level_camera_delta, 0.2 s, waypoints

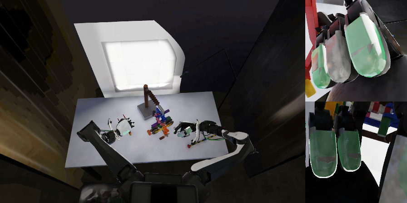R 167 1122 496, -89 -43 -17, 42 -64 -64, 28, tips 45 104 74, 49 50 78, 24 79 11, 36 79 -5, 51 78 -21. L -203 1188 592, 14 90 42, 81 -35 47, 55, tips 19 -116 70, 21 -33 73, 16 -78 7, 32 -76 -5, 50 -74 -17. Camera 1306, 0 83 56, 100 0 0

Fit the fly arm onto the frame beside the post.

R493497483488502503506t500500500i500500500 L525484491504504495481t500499500i500500500
